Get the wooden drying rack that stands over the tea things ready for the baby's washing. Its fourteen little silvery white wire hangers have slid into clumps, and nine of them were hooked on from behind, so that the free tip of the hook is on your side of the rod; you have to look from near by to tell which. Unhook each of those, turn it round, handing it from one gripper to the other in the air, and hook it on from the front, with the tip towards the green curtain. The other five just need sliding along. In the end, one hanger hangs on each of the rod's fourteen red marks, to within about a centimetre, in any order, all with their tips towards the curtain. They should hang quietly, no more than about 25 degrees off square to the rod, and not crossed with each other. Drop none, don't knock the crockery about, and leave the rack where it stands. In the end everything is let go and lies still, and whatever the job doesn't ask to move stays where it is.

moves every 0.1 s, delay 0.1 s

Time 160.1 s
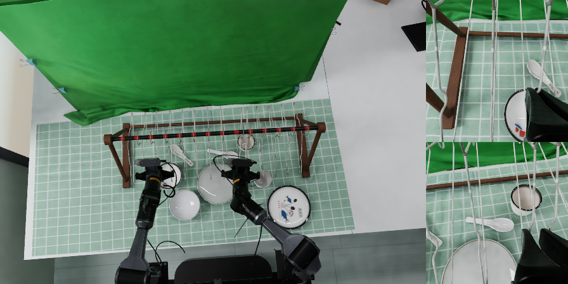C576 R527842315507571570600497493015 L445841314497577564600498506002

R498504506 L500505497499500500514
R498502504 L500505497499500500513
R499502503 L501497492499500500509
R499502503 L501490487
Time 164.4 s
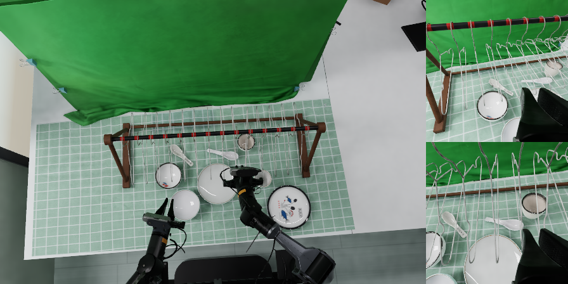C576 R528824302488561578599511506014 L462811276519536591598500479014

R565474451517497494500
R568477452518496492500
R562481458518497493500
R554483465517497494500
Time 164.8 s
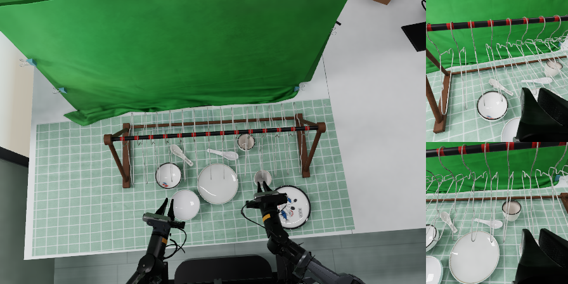C576 R548815286486545588599504514014 L462811276519536591598500479014

R539488476513498496500
R527491484509499498500
R515496492505500498500
R508499496502501498500
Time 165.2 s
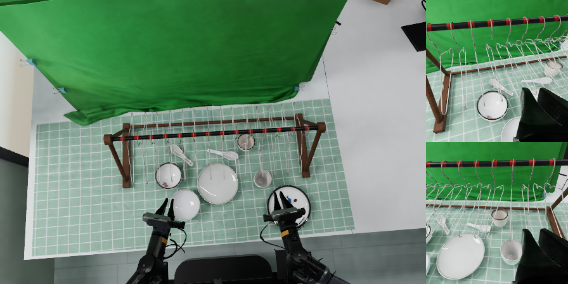C576 R558812279484535592599501517014 L462811276519536591598500479014

R505501499
R504501499
R504502500
R504501500
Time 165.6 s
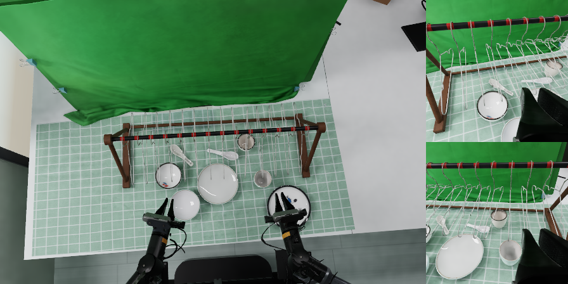C576 R558811279484534593599500517014 L462811276519536591598500479014

R503501500
R503501500
hold
hold
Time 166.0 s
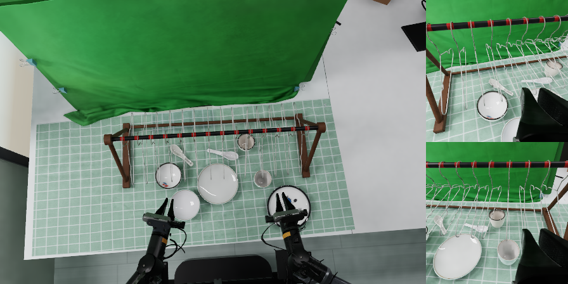C576 R559812279485534593599499516014 L462811276519536591598500479014

hold
hold
hold
hold
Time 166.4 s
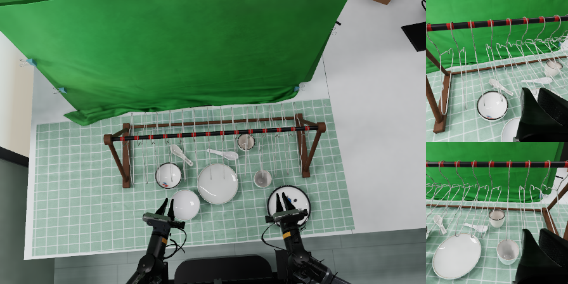C576 R559812279486534593599499516014 L462811276519536591598500479014

hold
hold
hold
hold
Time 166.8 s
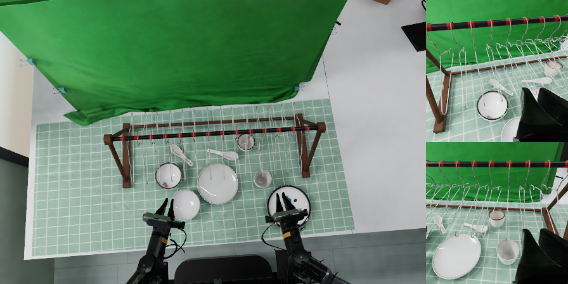C576 R559812279486534593599499516014 L462811276519536591598500479014

hold
hold
hold
hold
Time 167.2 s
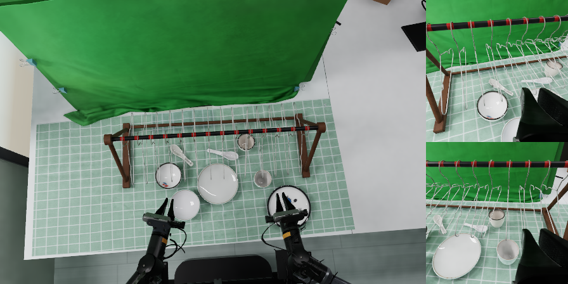C576 R559812279486534593599499516014 L462811276519536591598500479014

done
